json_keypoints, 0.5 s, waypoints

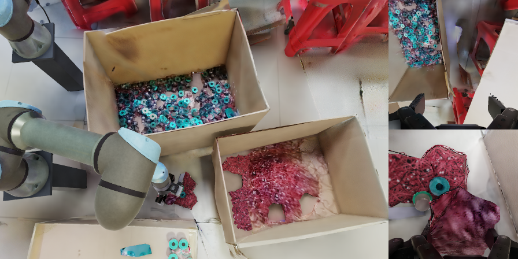R 446 -385 46, 2 -28 -96, -50 -84 23, 73. L 377 318 825, 49 -2 -87, 3 100 0, 88. Camera 571 -405 1304, 3 25 -97, 99 -12 0
{"right": {"points": [443.8, -351.9, 161.3, 469.7, -346.1, 35.3, 423.2, -423.8, 56.5]}, "left": {"points": [318.6, 320.3, 930.0, 378.3, 372.1, 824.9, 375.4, 264.5, 825.3]}}

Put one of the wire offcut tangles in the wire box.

{"right": {"points": [504.9, -352.3, 344.5, 526.1, -354.4, 220.7, 488.8, -416.6, 237.8]}}
